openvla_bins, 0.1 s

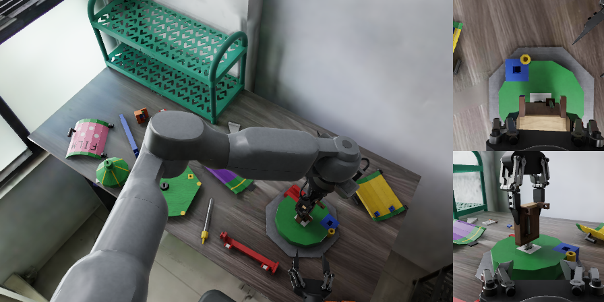R 228 282 1002, 11 -69 71, 99 10 -5, 70. L 229 163 1030, 1 52 85, -73 58 -35, 62. Camera 1073, 0 -52 -86

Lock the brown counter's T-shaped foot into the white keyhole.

128 128 128 128 128 128 201 128 128 128 128 128 128 60
